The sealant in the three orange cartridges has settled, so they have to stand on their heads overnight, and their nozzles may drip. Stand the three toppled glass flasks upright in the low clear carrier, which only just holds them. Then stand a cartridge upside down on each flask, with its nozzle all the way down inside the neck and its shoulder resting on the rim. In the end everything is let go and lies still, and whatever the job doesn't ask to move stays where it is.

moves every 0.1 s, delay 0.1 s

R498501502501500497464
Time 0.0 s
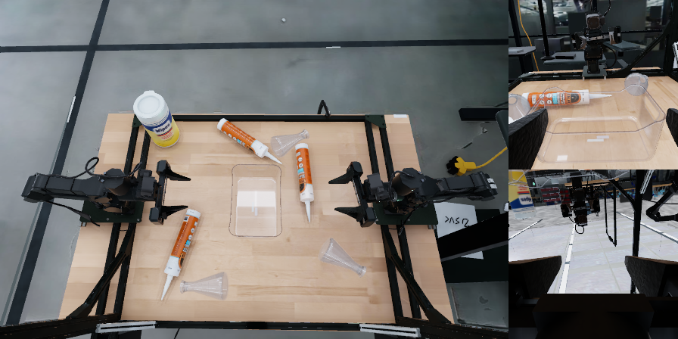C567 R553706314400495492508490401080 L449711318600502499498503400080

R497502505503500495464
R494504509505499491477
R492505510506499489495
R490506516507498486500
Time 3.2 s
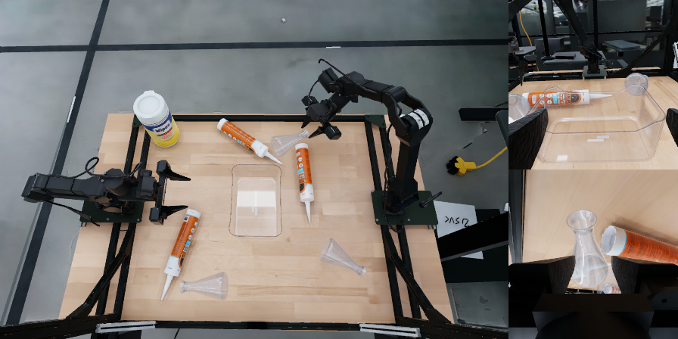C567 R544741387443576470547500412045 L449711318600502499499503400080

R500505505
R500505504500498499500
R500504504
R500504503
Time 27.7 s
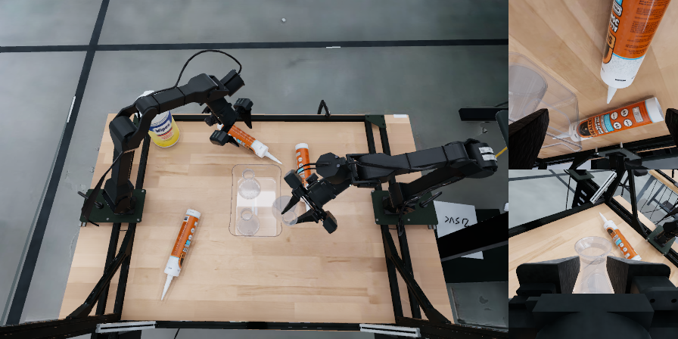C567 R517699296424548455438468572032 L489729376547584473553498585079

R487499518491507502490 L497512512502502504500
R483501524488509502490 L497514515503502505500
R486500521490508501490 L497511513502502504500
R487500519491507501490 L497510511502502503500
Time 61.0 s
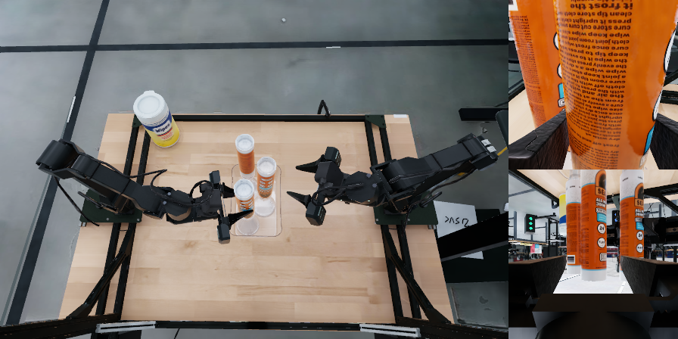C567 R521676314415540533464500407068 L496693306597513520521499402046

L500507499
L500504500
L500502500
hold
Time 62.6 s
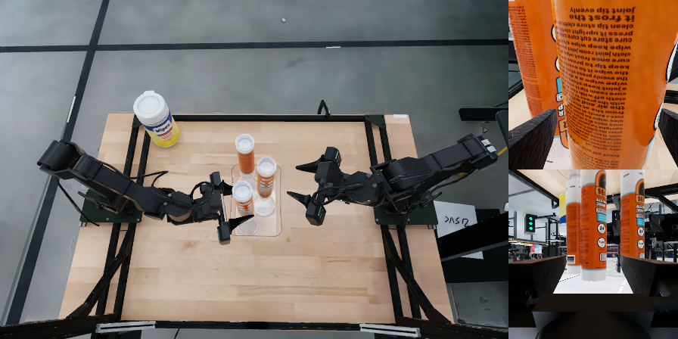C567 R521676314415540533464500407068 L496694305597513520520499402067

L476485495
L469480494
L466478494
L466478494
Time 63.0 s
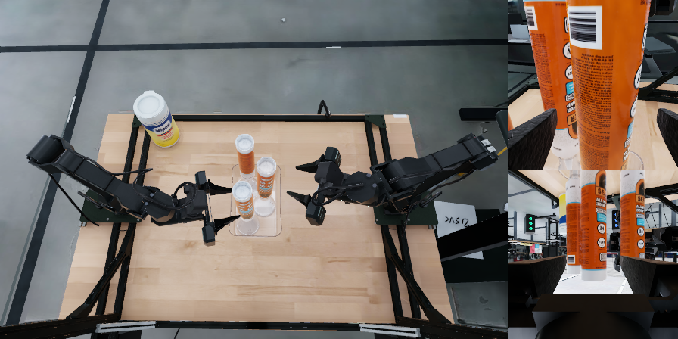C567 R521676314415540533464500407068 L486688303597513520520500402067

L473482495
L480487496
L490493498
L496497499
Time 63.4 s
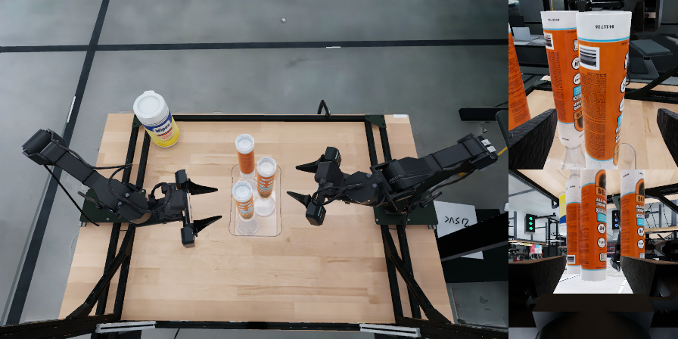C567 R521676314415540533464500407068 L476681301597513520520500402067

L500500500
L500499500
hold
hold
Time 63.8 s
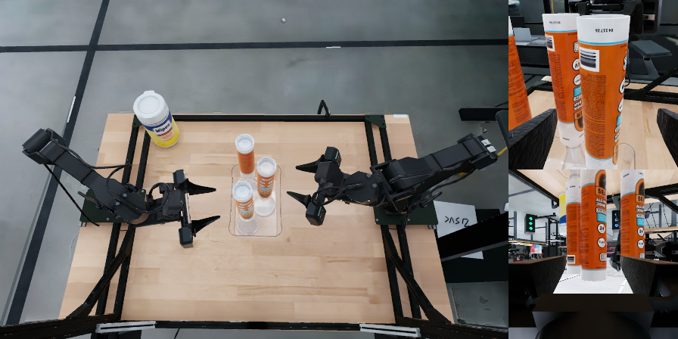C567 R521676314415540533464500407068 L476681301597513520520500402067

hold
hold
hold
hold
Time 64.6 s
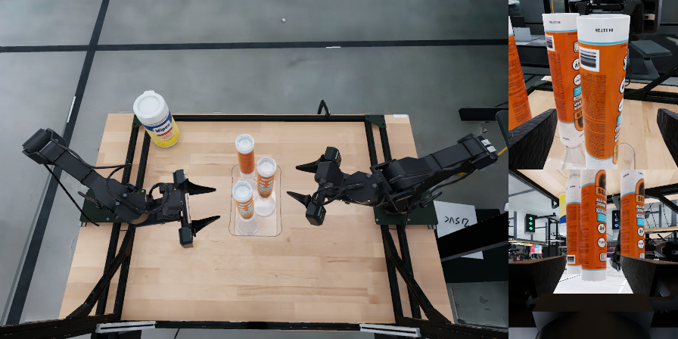C567 R521676314415540533464500407068 L476681301597513520520500402067

hold
hold
hold
hold
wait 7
done
